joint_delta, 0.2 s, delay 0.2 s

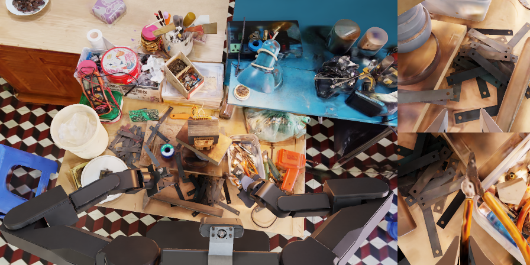R joints -54 47 99 -137 -55 -45 54, 267 -101 139, 28 37 -89, 75 -66 -4, 7. L joints 38 -65 -72 116 51 -21 -22, 290 153 138, 19 -74 -65, -96 -26 1, 27. Camera 49 50 1267, 35 0 -93, 3 -100 1

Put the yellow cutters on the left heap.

R500478534516545631461493 L521573504497492413448511
